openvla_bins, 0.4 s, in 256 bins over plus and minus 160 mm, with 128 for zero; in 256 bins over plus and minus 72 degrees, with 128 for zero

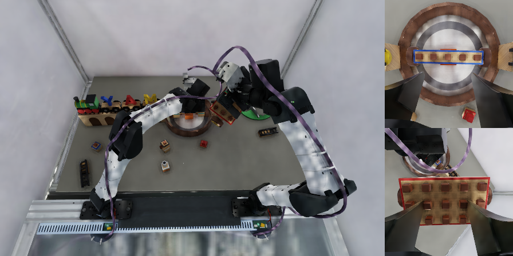R 142 -106 708, -42 -27 87, 60 -80 4, 78. L -15 -98 995, -5 -20 98, 100 -5 4, 84. Camera 902, 2 -54 -84

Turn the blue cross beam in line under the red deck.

152 153 181 107 133 146 112 128 128 128 128 128 128 254
